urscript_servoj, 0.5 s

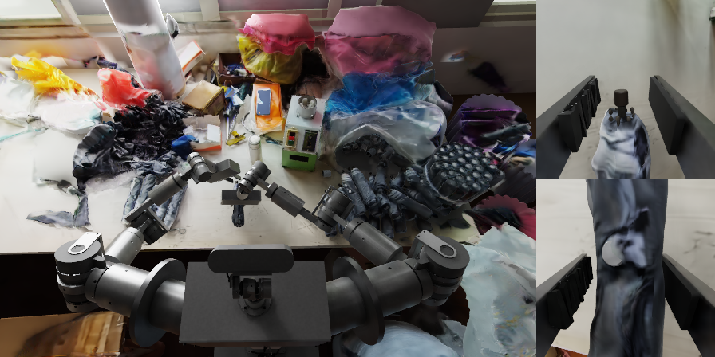R joints 157 -109 -136 -31 29 83 53, 449 122 77, 20 22 -96, 7 -98 -21, 49. L joints 39 75 -38 -73 -48 77 -63, 579 138 87, 18 -45 -87, 6 -88 47, 37. Camera -181 -44 1422, 50 2 -87, -1 -100 -2
servoj([2.7367, -1.8984, -2.3742, -0.5473, 0.5026, 1.4470, 0.9244]) # right
rq_move(125) # right
servoj([0.6741, 1.3115, -0.6682, -1.2693, -0.8388, 1.3471, -1.1079]) # left
rq_move(157) # left

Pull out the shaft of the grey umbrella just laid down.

servoj([2.7224, -1.9035, -2.3255, -0.5475, 0.4520, 1.4493, 0.9071]) # right
rq_move(240) # right
servoj([0.6939, 1.3220, -0.6574, -1.2463, -0.8238, 1.3131, -1.1040]) # left
rq_move(255) # left
